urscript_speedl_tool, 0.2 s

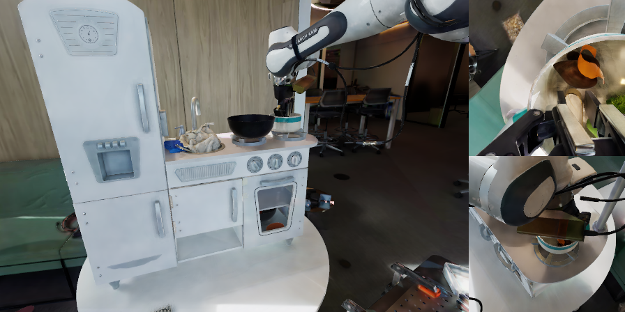R 203 173 925, 13 97 22, -57 25 -78, 26. Camera 453, -1 31 95, 100 3 0

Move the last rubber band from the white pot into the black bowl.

speedl(in_tool([0.000, 0.000, 0.000, 0.00, 0.00, 0.00]), a=5)
rq_move(178)
